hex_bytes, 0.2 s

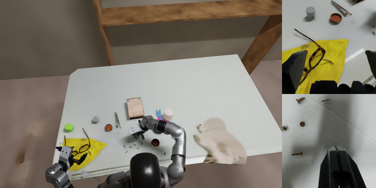R -46 1032 381, -37 92 -15, -40 -1 92, 0. L -348 899 246, 36 57 73, 91 -4 -42, 81. Camera 1050, -2 83 56, 100 2 0

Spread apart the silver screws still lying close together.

82D7A57FC800800800FFF800800800800800800000
